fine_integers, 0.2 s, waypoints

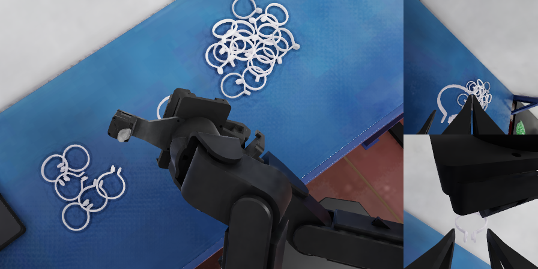R 502 31 165, 91 27 31, 9 -86 50, 40. L 535 32 200, 75 -21 -63, 36 -67 64, 1. Base. Camera 328 142 885, 21 -15 -97, -59 -80 0
50154,3122,16495,15814,7108,23570,3961,53458,3234,19981,23033,8591,9440,69,0,0,0

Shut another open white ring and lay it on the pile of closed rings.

50381,3100,16511,15897,7000,23539,3687,53451,3226,19988,23031,8589,9440,0,0,0,2
